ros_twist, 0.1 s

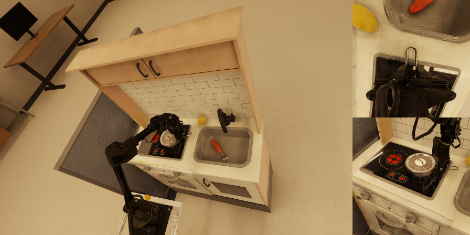R 369 -56 96, -2 -1 -100, -98 -19 2, 21. Camera -11 -499 844, 47 50 -73, 25 -87 -43

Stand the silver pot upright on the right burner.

twist: {linear: {x: 0.003, y: -0.001, z: -0.003}, angular: {x: -0.02, y: -0.03, z: 0.01}}
gripper: {position: 0.036}
